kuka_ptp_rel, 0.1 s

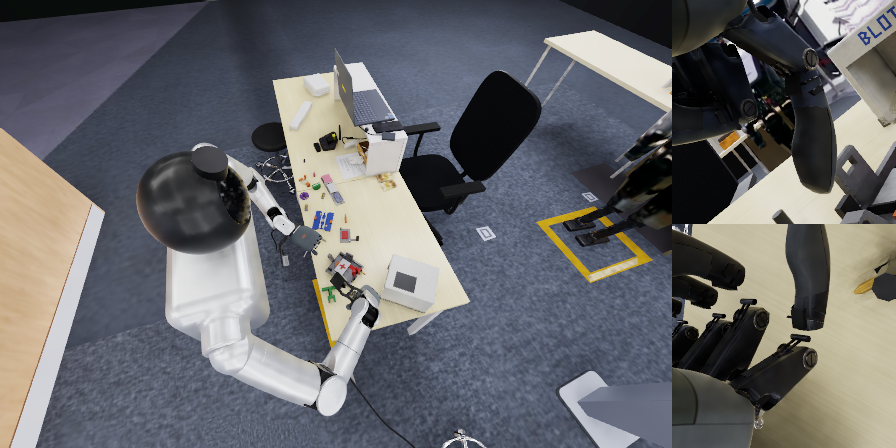R joints -39 -30 50 -91 6 59 23, 335 -198 90, -52 -8 -85, 66 59 -46, 35, tips 22 90 50, 6 150 132, -22 86 78, -43 102 82, -63 120 75. L joints -22 24 -72 -109 -74 -26 16, 258 61 94, 42 -1 -91, -51 83 -24, 29, tips 20 -59 62, 15 -136 137, -18 -101 59, -38 -117 63, -56 -130 67. Camera 177 -462 1081, 19 52 -83, 94 -34 0

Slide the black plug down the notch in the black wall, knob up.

R: PTP_REL {A1 -0.63, A2 -0.75, A3 1.24, A4 -0.03, A5 -0.63, A6 -0.92, A7 -0.02}
R: GRIP(41.7)
L: GRIP(34.1)
